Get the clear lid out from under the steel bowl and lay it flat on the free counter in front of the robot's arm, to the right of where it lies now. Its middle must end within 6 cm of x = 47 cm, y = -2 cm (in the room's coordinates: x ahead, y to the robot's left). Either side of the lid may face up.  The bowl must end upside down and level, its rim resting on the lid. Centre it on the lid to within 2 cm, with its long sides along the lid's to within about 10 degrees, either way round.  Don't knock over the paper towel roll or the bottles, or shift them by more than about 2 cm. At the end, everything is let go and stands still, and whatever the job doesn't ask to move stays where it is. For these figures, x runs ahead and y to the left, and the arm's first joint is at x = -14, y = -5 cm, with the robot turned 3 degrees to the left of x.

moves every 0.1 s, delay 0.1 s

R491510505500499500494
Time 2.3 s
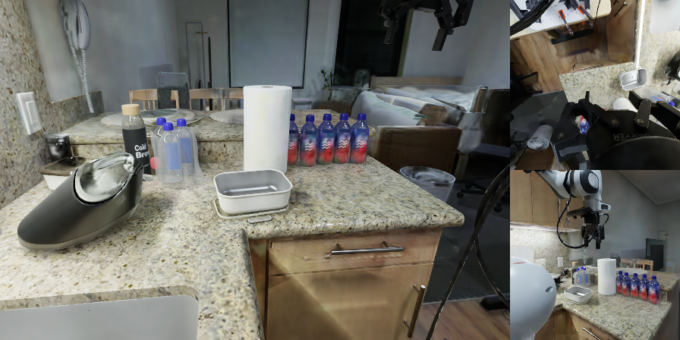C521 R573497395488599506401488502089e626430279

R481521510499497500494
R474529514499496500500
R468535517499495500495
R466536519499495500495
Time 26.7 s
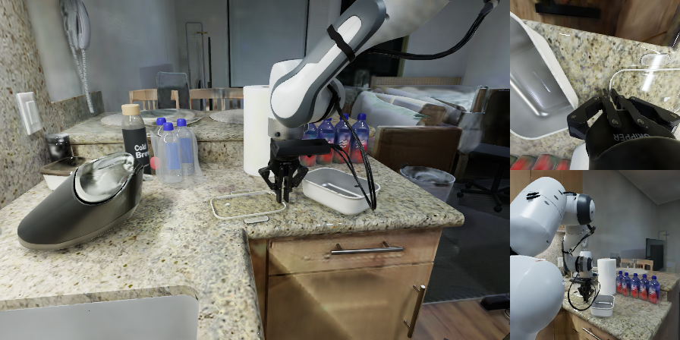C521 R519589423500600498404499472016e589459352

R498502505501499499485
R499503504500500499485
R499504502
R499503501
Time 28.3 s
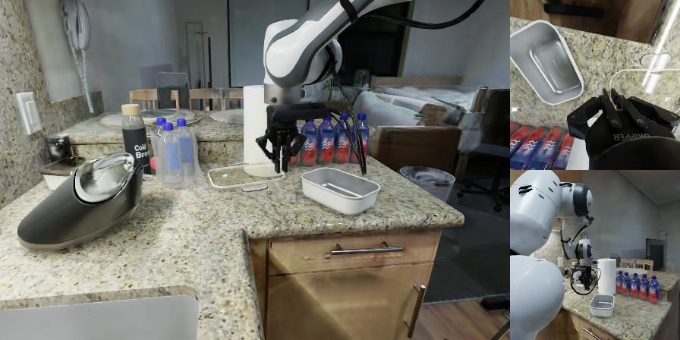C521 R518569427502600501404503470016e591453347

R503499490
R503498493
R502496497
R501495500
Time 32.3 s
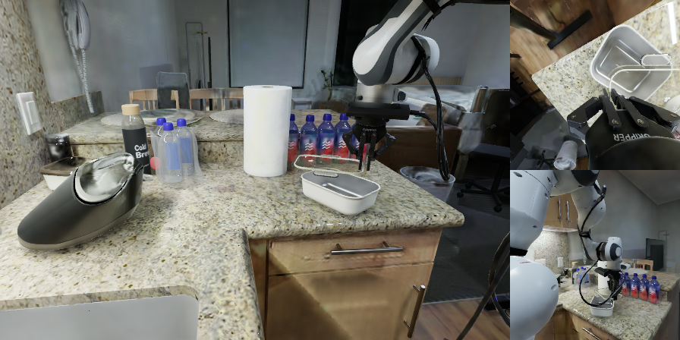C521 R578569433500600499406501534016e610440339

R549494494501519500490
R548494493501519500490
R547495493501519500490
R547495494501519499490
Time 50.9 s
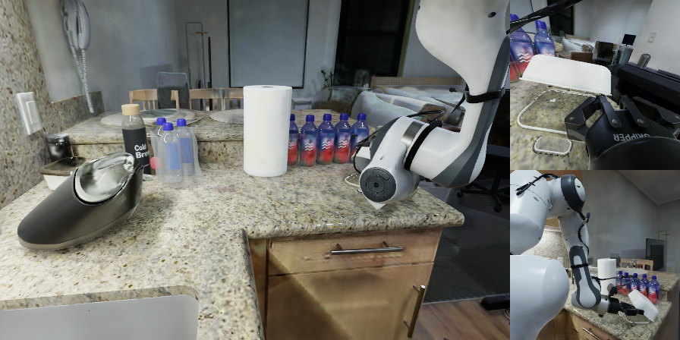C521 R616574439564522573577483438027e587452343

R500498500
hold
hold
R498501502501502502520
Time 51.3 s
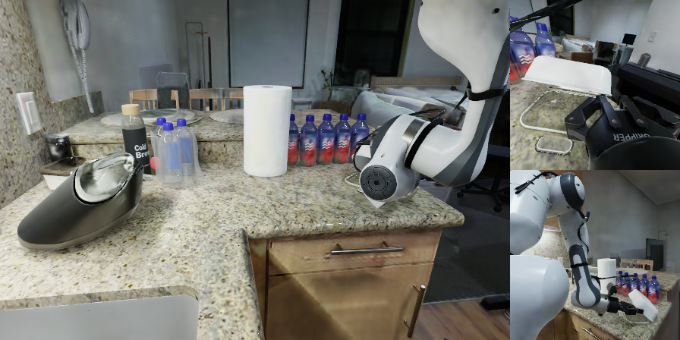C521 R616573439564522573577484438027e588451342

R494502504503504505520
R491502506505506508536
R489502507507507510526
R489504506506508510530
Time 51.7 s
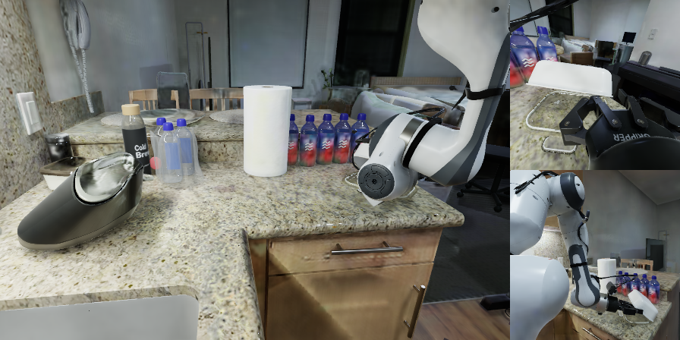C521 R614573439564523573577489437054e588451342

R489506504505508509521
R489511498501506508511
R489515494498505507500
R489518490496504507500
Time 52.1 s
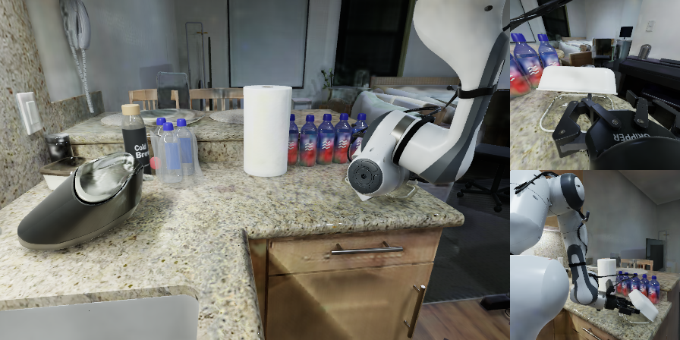C521 R610573439565524572575498434080e588451342

R488519488495504507500
R488519487494504507500
R488518486494504507500
R489517486494503506500
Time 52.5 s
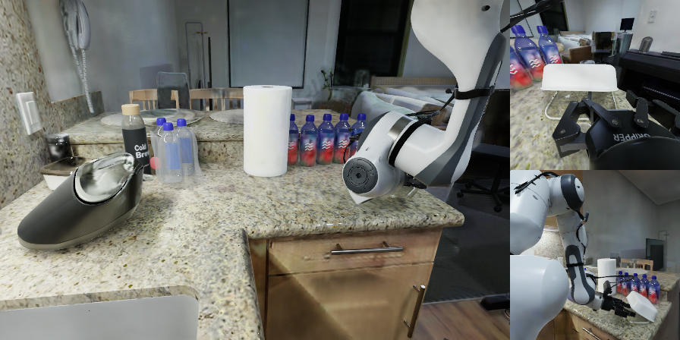C521 R606577436564531571574499433080e587451342

R490516485494503506500
R491515485494503505500
R491515484494504505500
R491515483494503505500
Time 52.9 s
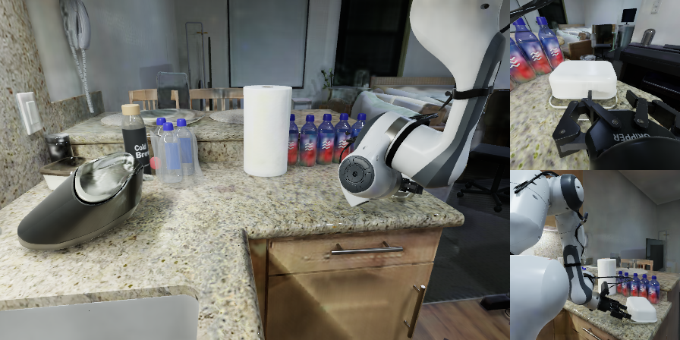C521 R602580433562536569574500433080e587451341

R491515483493503505500
R491513483494503504500
R490510483495503503500
R489507482496503502500
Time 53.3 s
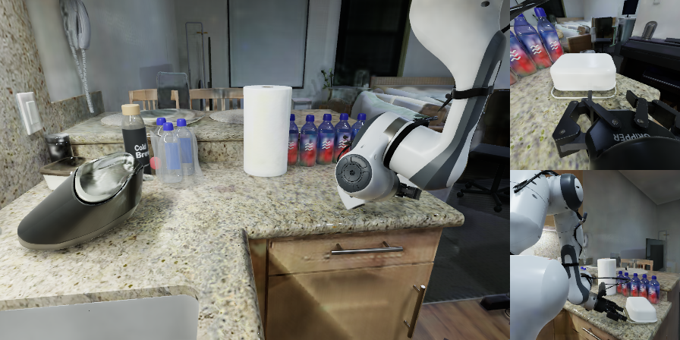C521 R599583429561541568574501433080e587450340

R488505481496503501500
R487495479496503501500
R485485477496502501500
R483473475496502500500
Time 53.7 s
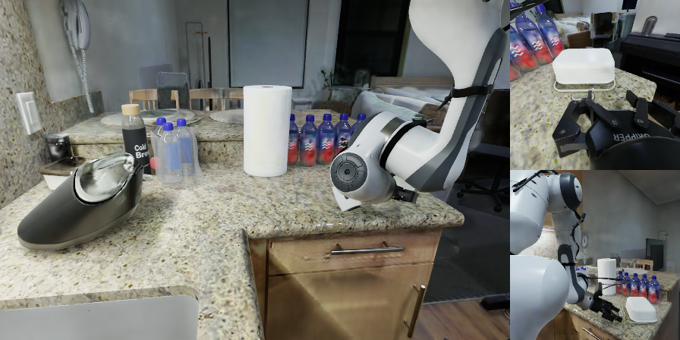C521 R594584425560544567574502432080e588449339

R482465473496502500500
R488472478496502500500
R495483484497502499500
R501493489497502498500
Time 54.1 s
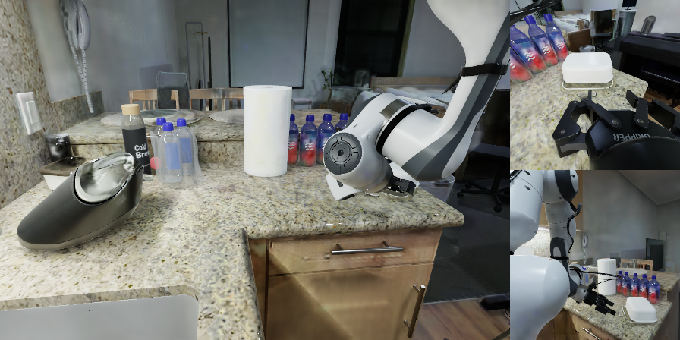C521 R589575420559546566574503432080e591443333

R504501492497502498500
R503504494497502498500
R502504495497502498500
R500503497498502498500
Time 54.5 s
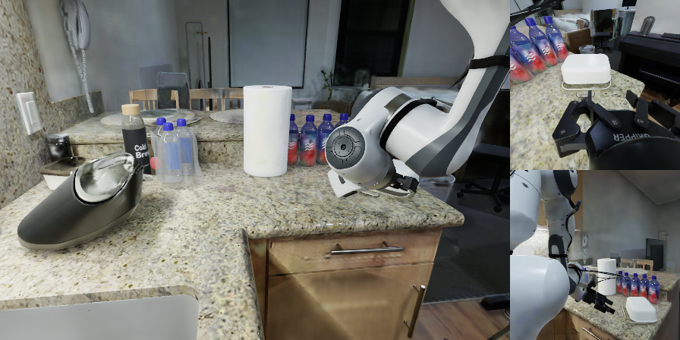C521 R589574418560547565573502432080e593441331

R499502498
hold
R499501502
R499501504
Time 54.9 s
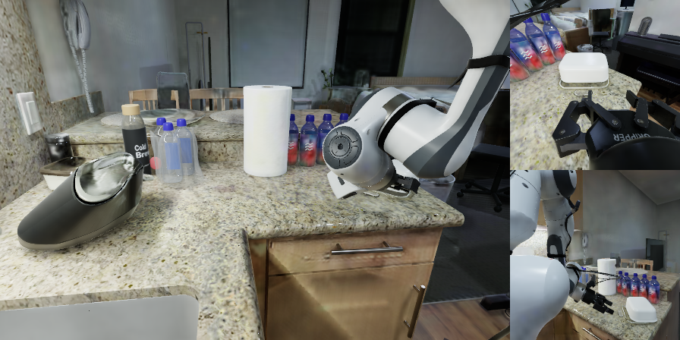C521 R589574417561547564573500431080e592441331

R500501504
R499502503
R499502502
R499502501
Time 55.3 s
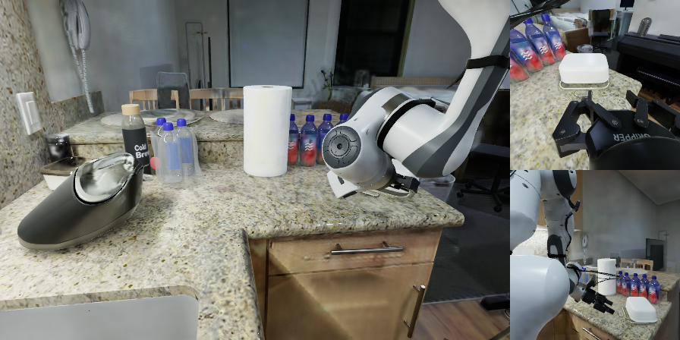C521 R589574418561547564572499431080e592442331

hold
hold
hold
hold
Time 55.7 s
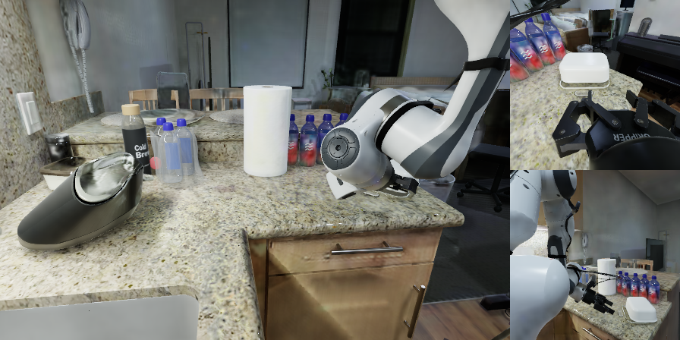C521 R589574418561546564572499431080e592442331

hold
R503488513494500506500
R506476527488499511500
R510470537484499516500
R515465543482499519500
R515471533485498516500
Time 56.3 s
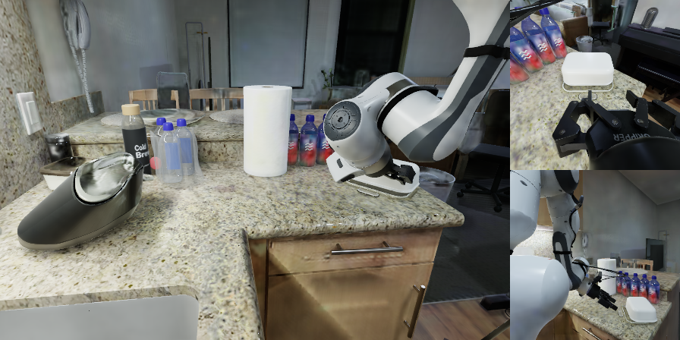C521 R590571425558558558572498431080e597440331

R516480531486498516500
R515491530485497516500
R512497525487497513500
R516499531487498513500
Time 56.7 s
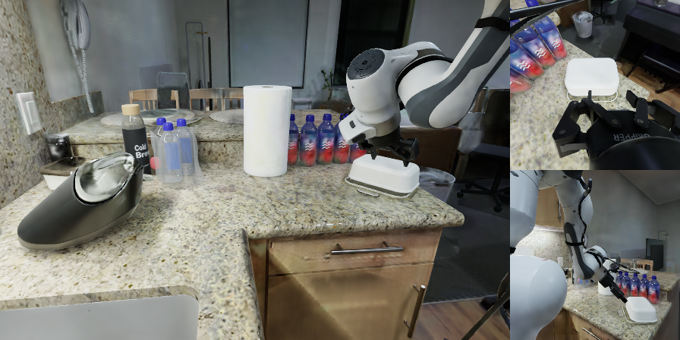C521 R596565436547574548572499430080e606436331

R517501535486498514500
R514503533488498513500
R516504538488497513500
R517506540487497514500
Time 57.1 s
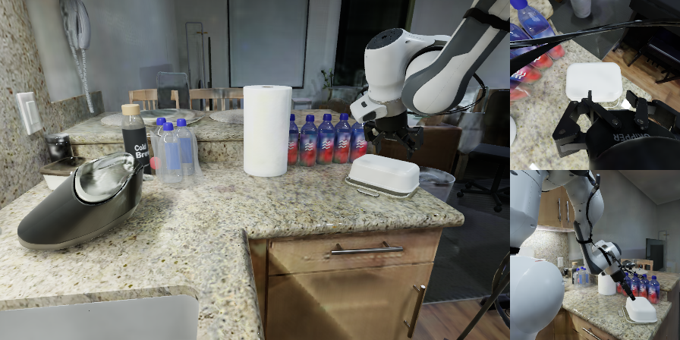C521 R602563444537585536572499430080e610437334

R513506536488497513500
R515506541488497513500
R516506543487498514500
R514505538488498512500
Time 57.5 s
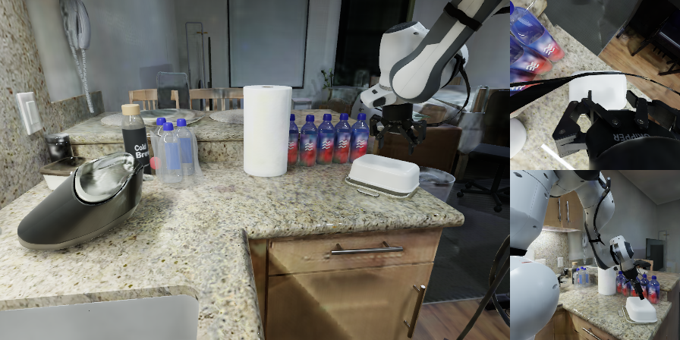C521 R607564454524594525572500431080e613441341

R517506541487498512500
R518508542486498513500
R514508536488499511500
R515517536490499510500
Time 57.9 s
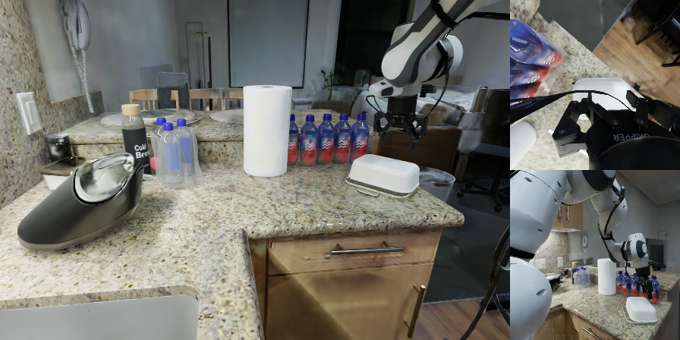C521 R612564462513598513573500431080e617445349

R516527533491499509500
R514537528493499507500
R513543525495499506500
R508544517497499504500
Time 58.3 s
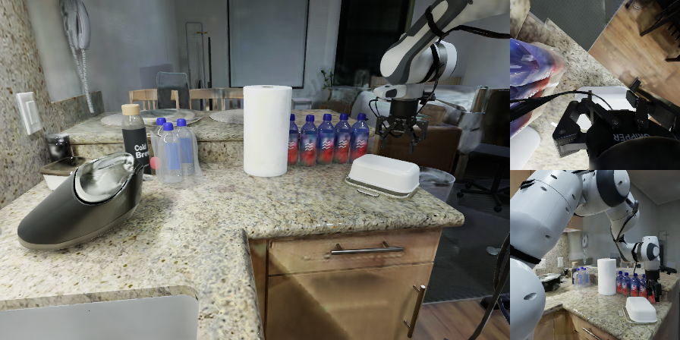C521 R617571470504600504573499432080e621455359

R503542510498500503500
R498531504
R495520501
R493509498
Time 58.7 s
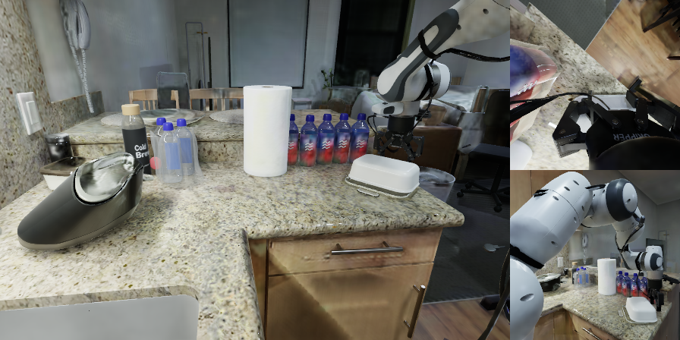C521 R617583472503600500573498432080e622463366

R493502496
R493499492
R492499489
R493498486
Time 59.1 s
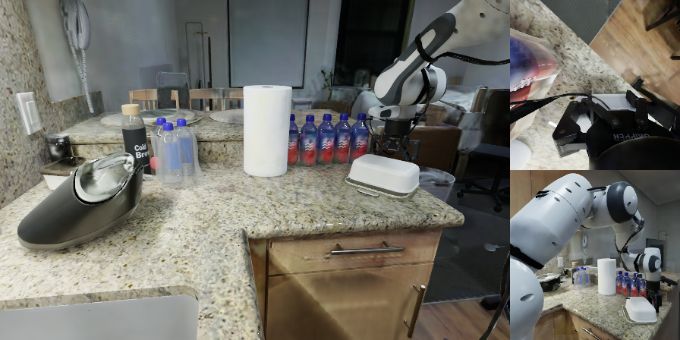C521 R615585471502600500574499433080e621464366

R493497484
R493496483
R494495483
R494495483
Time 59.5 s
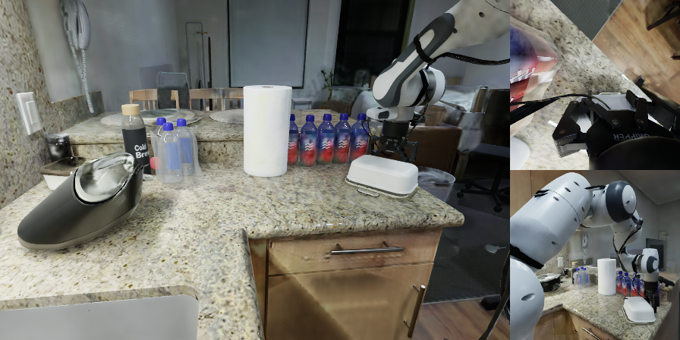C521 R612586470502600501575499433080e621463366

R494495483
R496495485
R498495487
R500496489
